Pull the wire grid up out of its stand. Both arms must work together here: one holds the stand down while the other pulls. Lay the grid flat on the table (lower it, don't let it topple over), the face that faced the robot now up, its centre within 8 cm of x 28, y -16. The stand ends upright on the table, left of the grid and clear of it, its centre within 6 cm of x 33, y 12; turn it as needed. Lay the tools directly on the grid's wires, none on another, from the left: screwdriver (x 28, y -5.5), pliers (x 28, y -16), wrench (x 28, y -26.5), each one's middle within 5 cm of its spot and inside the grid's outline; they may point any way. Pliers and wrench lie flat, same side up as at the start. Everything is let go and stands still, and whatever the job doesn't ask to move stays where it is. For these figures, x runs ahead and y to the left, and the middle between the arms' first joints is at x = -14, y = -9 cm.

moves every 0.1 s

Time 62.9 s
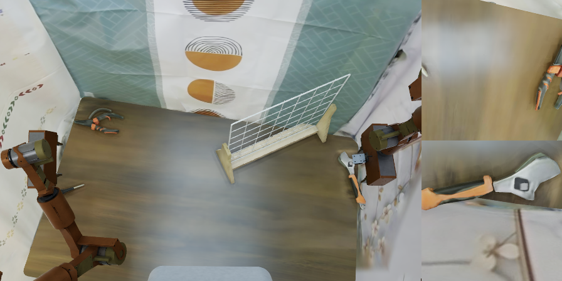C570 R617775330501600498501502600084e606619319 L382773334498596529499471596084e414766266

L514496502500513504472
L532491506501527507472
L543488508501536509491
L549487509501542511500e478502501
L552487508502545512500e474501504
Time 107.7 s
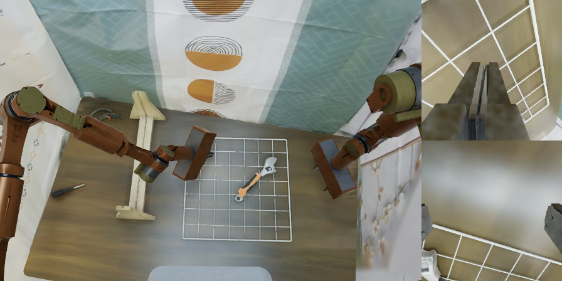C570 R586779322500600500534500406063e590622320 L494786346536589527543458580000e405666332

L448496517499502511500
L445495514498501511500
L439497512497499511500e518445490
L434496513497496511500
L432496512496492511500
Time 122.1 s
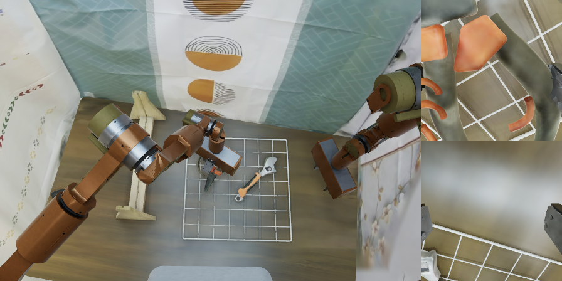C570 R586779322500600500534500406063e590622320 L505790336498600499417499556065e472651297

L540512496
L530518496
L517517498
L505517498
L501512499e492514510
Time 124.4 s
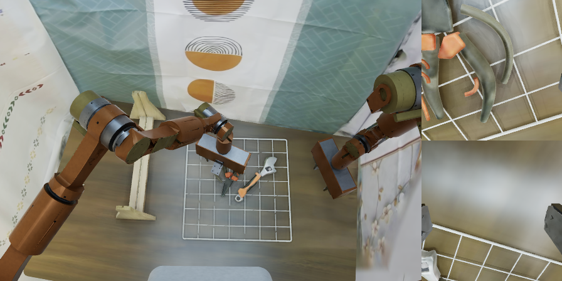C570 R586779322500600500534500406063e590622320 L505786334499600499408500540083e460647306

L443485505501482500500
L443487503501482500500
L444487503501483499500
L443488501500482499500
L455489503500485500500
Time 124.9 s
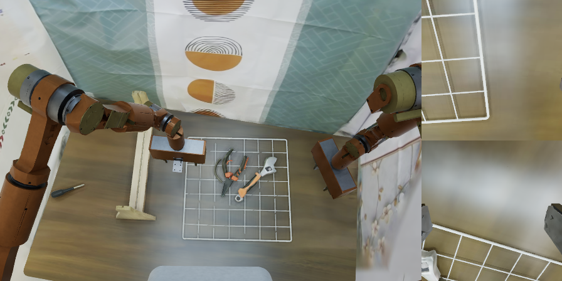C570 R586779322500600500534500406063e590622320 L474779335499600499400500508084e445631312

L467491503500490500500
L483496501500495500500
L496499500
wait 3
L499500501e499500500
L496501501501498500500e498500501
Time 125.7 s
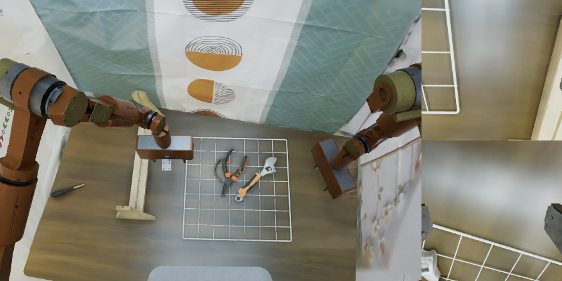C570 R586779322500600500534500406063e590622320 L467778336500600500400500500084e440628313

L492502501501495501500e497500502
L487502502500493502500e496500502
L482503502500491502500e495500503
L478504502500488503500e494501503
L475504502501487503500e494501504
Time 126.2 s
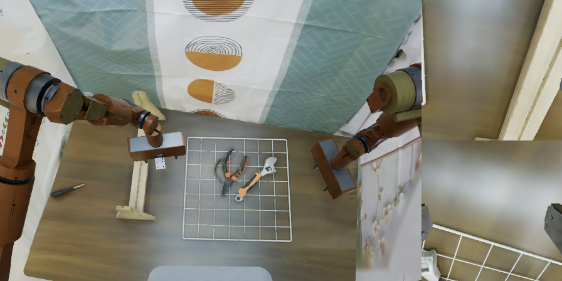C570 R586779322500600500534500406063e590622320 L459779337496600500402496482084e438628315

L473504502501485503500e492501504
L470505502501483504500e491501505
L467505501502483504500e491502506
L465505499502482504500e490501506
L464505498501480505500e489502506
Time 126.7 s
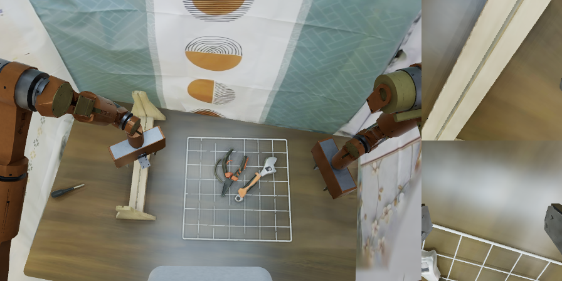C570 R586779322500600500534500406063e590622320 L441782338488599501414490450084e433628317

L463505497502480505500e489502506
L462504496503479504500e489502506
L462504495502479504500e488502506
L461504494502479505500e488503506
L462504492503478505500e487503506
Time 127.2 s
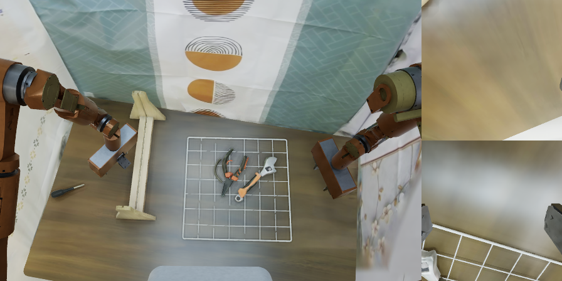C570 R586779322500600500534500406063e590622320 L421784335479598499443487419084e427630320

L463503490503478505500e487503506
L464503489503479504500e487503505
L465503488503479504500e488503505
L466502487503480505500e488503505
L468502487503481504500e488503505
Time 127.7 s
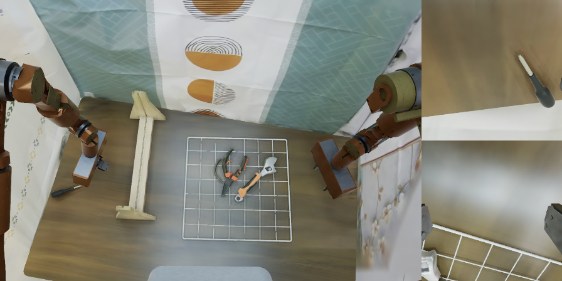C570 R586779322500600500534500406063e590622320 L401785329472596495481489402084e420631323

L470502486503481504500e488503504
L472501486503482504500e488503504
L475501486503484504500e489502504
L477501486503484504500e490502503
L479500487503486503500e491502503
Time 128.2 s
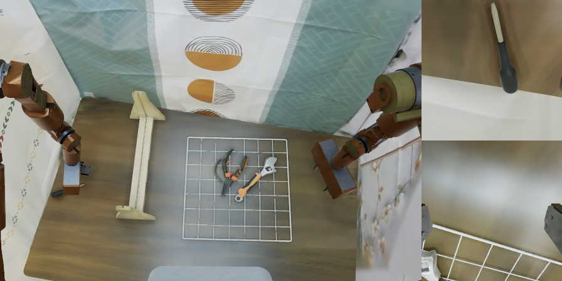C570 R586779322500600500534500406063e590622320 L387786322468594491515496401084e414632325

L482500488502487502500e492501502
L485500489502489502500e493502502
L487500490502491502500e494502502
L490500492501493502500e495502502
L493500495501495501500e496501501
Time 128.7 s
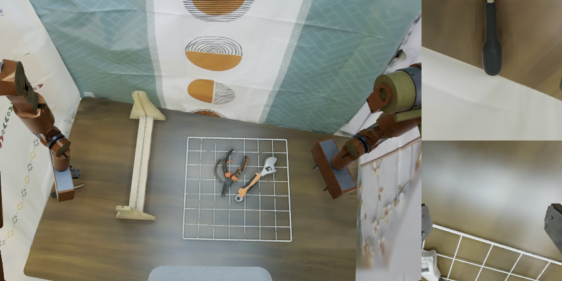C570 R586779322500600500534500406063e590622320 L380786317466593488533500406084e411633326

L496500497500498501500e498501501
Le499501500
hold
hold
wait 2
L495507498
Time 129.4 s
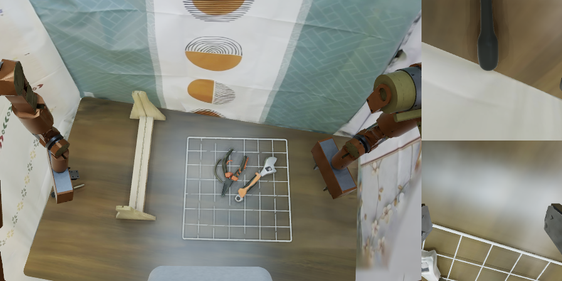C570 R586779322500600500534500406063e590622320 L379786316466593487534500406084e411634327

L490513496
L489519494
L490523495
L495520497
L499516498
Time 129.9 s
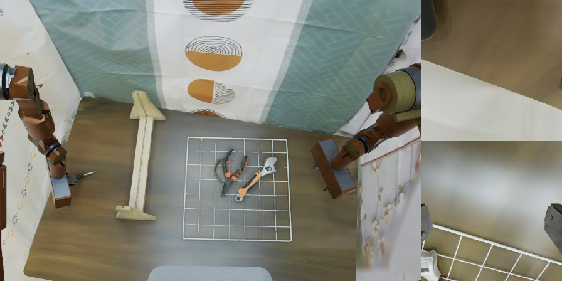C570 R586779322500600500534500406062e590622320 L375796314466593487534499406084e410644330

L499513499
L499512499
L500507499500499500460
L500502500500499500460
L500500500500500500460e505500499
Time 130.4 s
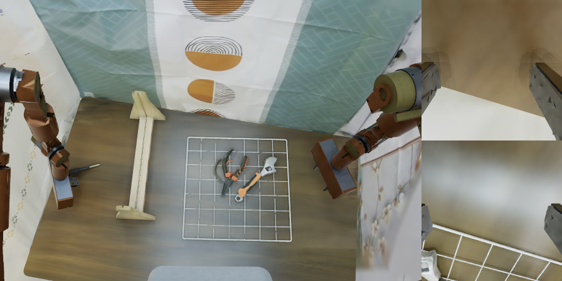C570 R586779322500600500534500406062e590622320 L375800314466593487534500406041e411648331

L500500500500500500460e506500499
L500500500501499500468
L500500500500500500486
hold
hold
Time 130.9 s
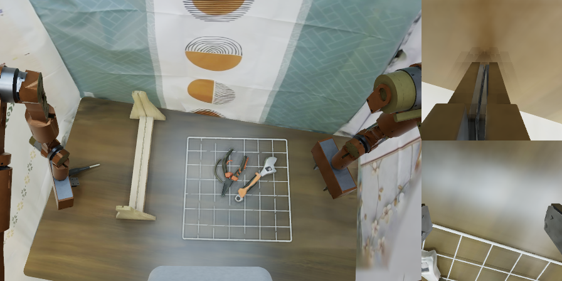C570 R586779322500600500534500406062e590622320 L375800314466593487535499406000e412648331

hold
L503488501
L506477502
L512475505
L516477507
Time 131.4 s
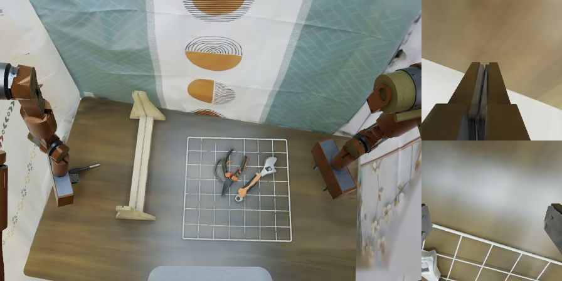C570 R586779322500600500534500406062e590622320 L378792315466593487535500406000e413641329

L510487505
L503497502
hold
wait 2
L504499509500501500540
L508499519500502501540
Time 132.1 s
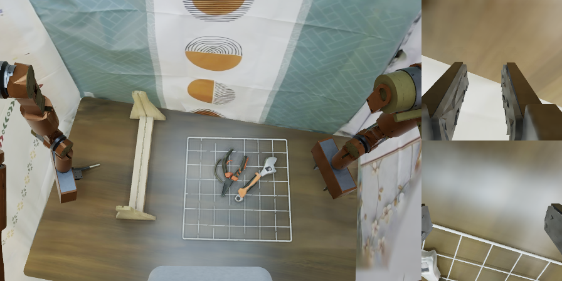C570 R586779322500600500534500406062e590622320 L381789318465593487534500406029e414637327

L512499527500502501540
L515498531499502501522
L513498529499502501508
L510499524
L505500512
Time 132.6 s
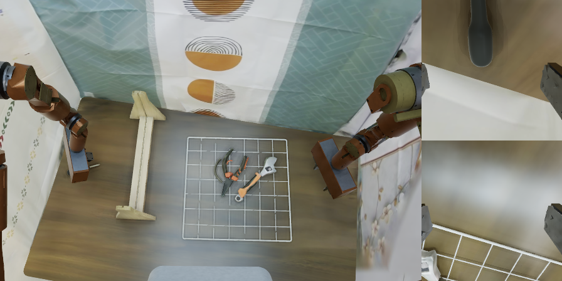C570 R586779322500600500534500406062e590622320 L387788333463592488531500405062e414638327

L502500502
hold
hold
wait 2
L497506499
L495513498
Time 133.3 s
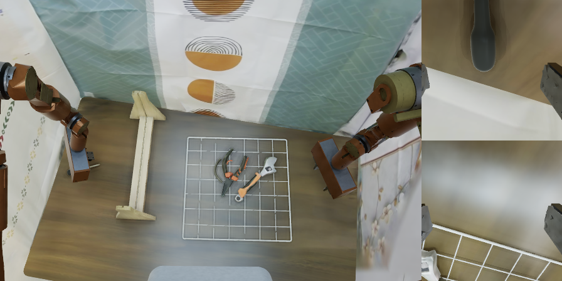C570 R586779322500600500534500406062e590622320 L387790332464592488531499405062e414639328

L495517498
L494519498500499500500
L496516498
L499512499
L500510499
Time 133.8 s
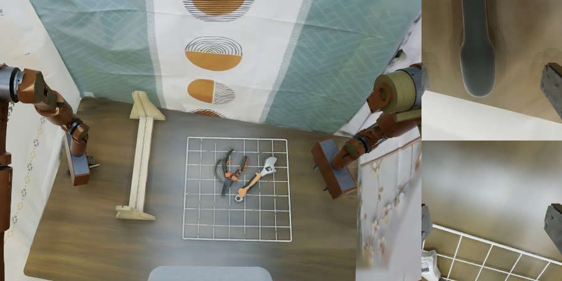C570 R586779322500600500534500406062e590622320 L385798332464592487531499405062e413646330

L499510500
L499506500500500500460
L500502499500500500460
L500500500500500500460
L500500500500500500474
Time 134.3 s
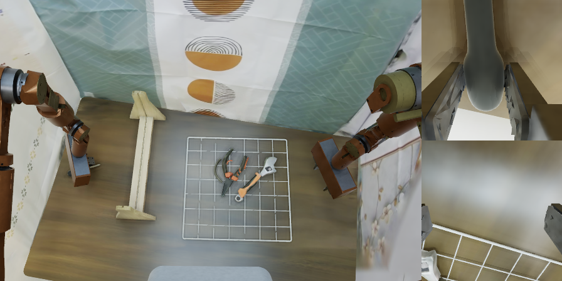C570 R586779322500600500534500406062e590622320 L385800332464592487531499405021e413648330

L500500500500500500480
L500500500500500500480
L500500500500500500480
L504488500
L507477501
L512475503
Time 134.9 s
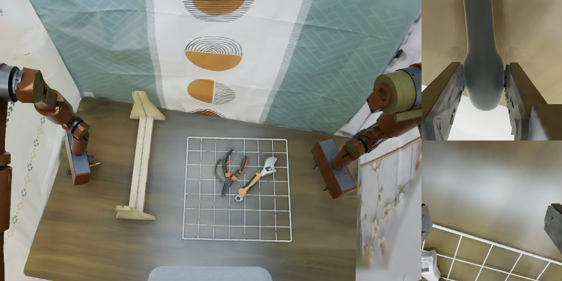C570 R586779322500600500534500406062e590622320 L387794332464592487531499405021e414644329

L516477502
L511487502
L503497501
hold
hold
L511498502500507500490
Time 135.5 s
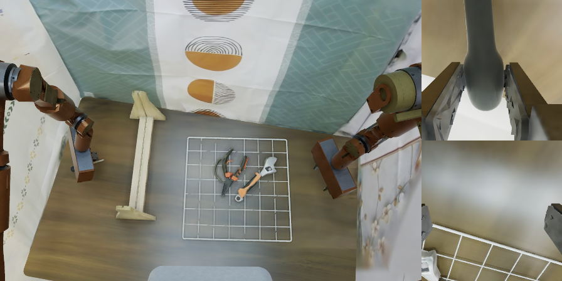C570 R586779322500600500534500406062e590622320 L392789333464592488530500405021e418638326

L523497504500514500490
L538495507500522500490
L550493509500529501490
L558492510500533501490
L562492511500536500490
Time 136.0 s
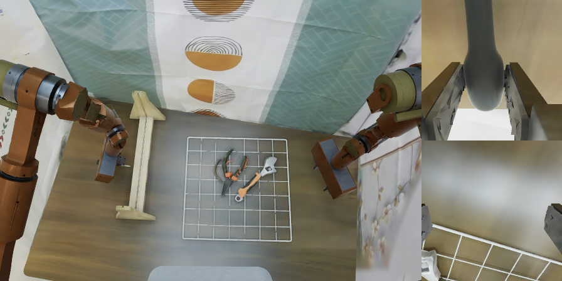C570 R586779322500600500534500406062e590622320 L416786336462592507481499402021e439636317

L562493510500536500490
L563494509500536500490
L564498506501536500490
L565501503501536500490
L564505500500536500490e523505482
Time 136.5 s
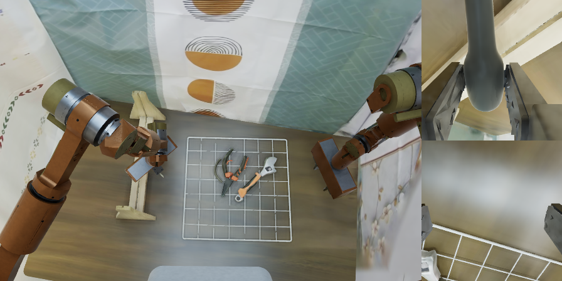C570 R586779322500600500534500406062e590622320 L451785340475592530422500437021e460636303

L563508498500536500490e519508486
L564510496500532500490
L562512495500526500490
L553515495500514500490
L544517496e496527514
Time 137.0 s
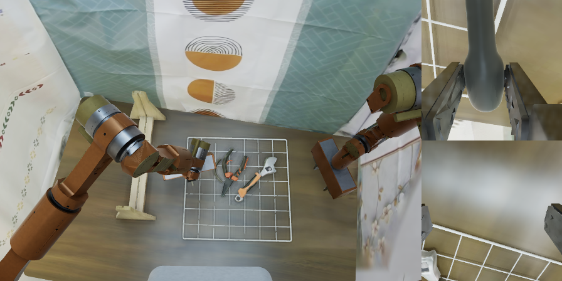C570 R586779322500600500534500406062e590622320 L483791338491592538403500477021e467643299

L525519497e492526517
L508521497
L502515499
L500509499
L500504499e491506510
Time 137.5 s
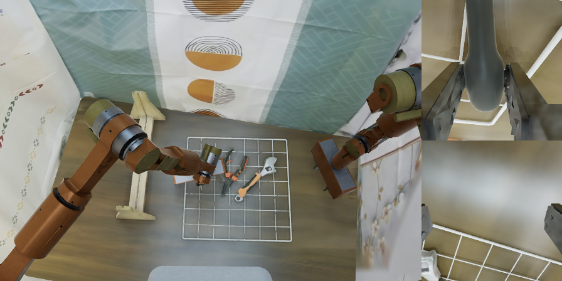C570 R586779322500600500534500406062e590622320 L487798337491592538403500477021e466652303

Le489504511
hold
hold
hold
hold
L500500500500499500521
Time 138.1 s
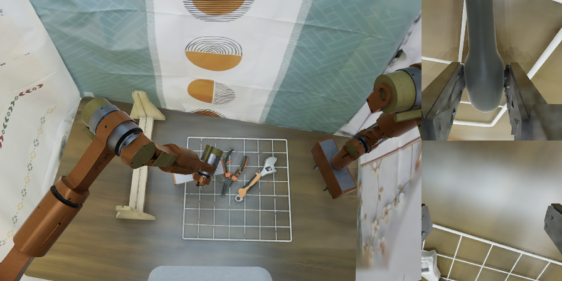C570 R586779322500600500534500406062e590622320 L487799338491592538403500477025e464653305

L500500500500500500521
L500500500500500500511
hold
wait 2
L500488500
L500476500
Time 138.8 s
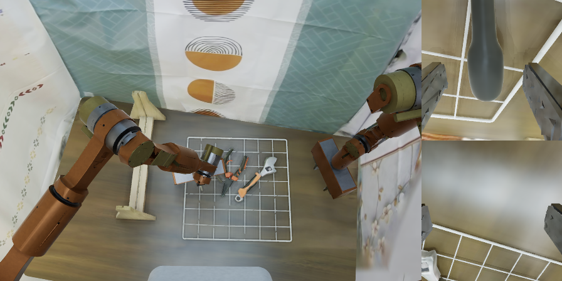C570 R586779322500600500534500406062e590622320 L487796337491592538403500476041e462650306

L498468501e479475511
L495464502e473473513
L487464503
L478465504
L473468505
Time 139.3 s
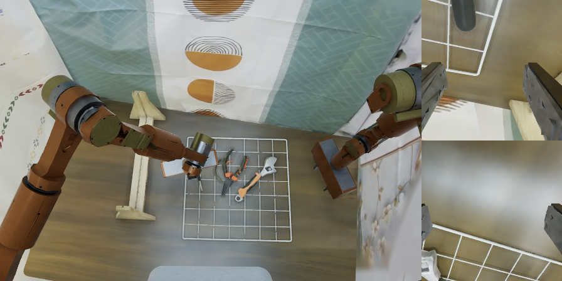C570 R586779322500600500534500406062e590622320 L480778338491592537403500476041e451635309

L471470506e468471507
L475475505e470477507
L479480504
L490489503
L498497501
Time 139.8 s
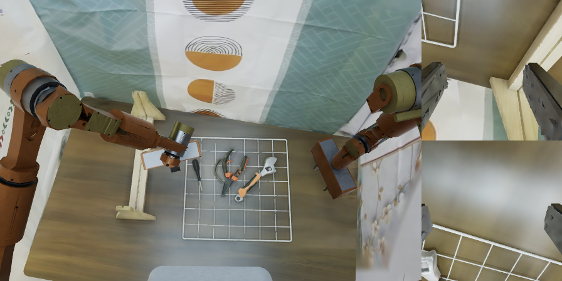C570 R586779322500600500534500406062e590622320 L470767340491592538403500476041e440624311

hold
hold
hold
hold
hold
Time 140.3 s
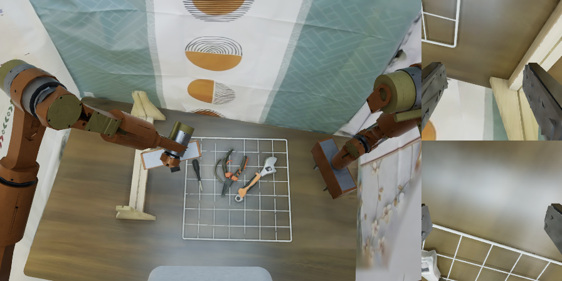C570 R586779322500600500534500406062e590622320 L470767340491592538403500476041e440624311

hold
hold
hold
hold
hold
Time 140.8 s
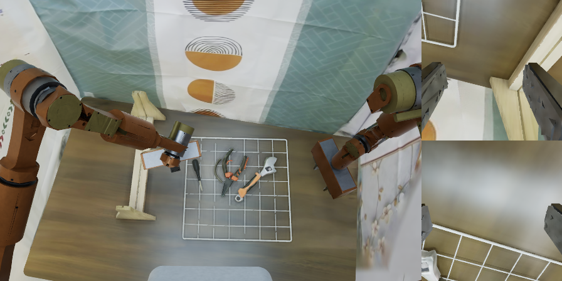C570 R586779322500600500534500406062e590622320 L470767340491592538403500476041e440624311

hold
hold
hold
hold
hold
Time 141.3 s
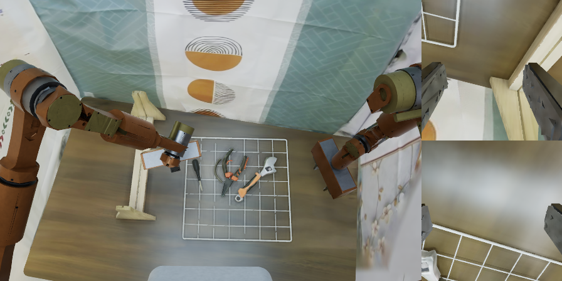C570 R586779322500600500534500406062e590622320 L470767340491592538403500476041e440624311

done
